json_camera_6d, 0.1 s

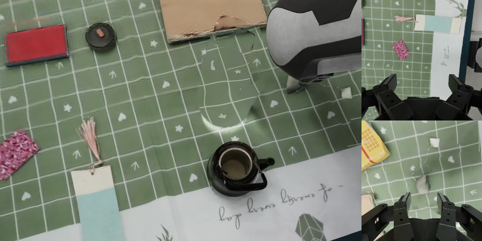R 213 -101 778, 0 36 93, 8 93 -36, 44. L -289 44 489, 2 36 93, 31 89 -34, 85. Camera 783, 0 -36 -93
{"right": {"position": [0.213, -0.101, 0.778], "rotation": [0.997, -0.070, 0.029, 0.076, 0.931, -0.356], "gripper": 0.044}, "left": {"position": [-0.289, 0.044, 0.489], "rotation": [0.950, -0.297, 0.092, 0.310, 0.886, -0.344], "gripper": 0.085}}

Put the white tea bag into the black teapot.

{"right": {"position": [0.214, -0.092, 0.817], "rotation": [0.992, -0.115, 0.044, 0.123, 0.923, -0.364], "gripper": 0.044}, "left": {"position": [-0.289, 0.044, 0.489], "rotation": [0.950, -0.297, 0.092, 0.310, 0.886, -0.344], "gripper": 0.085}}
